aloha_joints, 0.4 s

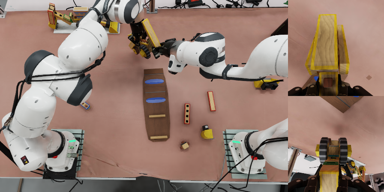R joints 43 6 -2 -125 -73 178 -107, 465 -16 300, 57 47 -67, -64 77 0, 32. L joints -56 44 32 -72 -34 103 -60, 559 67 194, -16 -13 -98, 62 -78 0, 32. Camera -49 27 1057, 31 3 -95, 0 -100 -3
[-0.976, 0.776, 0.557, -1.249, -0.598, 1.802, -1.041, 0.36, 0.752, 0.113, -0.036, -2.181, -1.278, 3.114, -1.861, 0.36]

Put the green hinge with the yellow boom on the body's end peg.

[-0.975, 0.778, 0.556, -1.247, -0.597, 1.802, -1.043, 0.00, 0.754, 0.148, -0.038, -2.145, -1.293, 3.116, -1.848, 0.00]
